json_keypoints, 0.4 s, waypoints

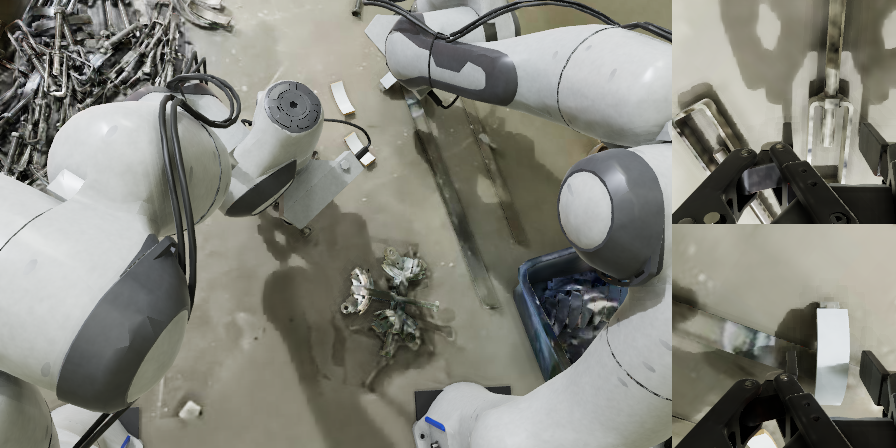R 623 -227 30, 0 0 -100, 79 61 0, 49. L 405 18 15, -1 -1 -100, -68 74 0, 52. Camera 111 122 1046, 21 -20 -96, -5 -98 20
{"right": {"points": [623.0, -227.1, 150.3, 595.3, -247.8, 30.3, 649.9, -205.6, 30.2]}, "left": {"points": [405.7, 19.0, 135.2, 380.4, 44.9, 15.2, 429.4, -8.2, 15.2]}}

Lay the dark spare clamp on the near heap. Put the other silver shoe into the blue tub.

{"right": {"points": [622.9, -226.6, 151.2, 596.8, -246.5, 31.2, 648.3, -206.7, 31.1]}, "left": {"points": [405.0, 20.1, 137.1, 381.6, 44.4, 17.0, 427.5, -5.4, 17.1]}}
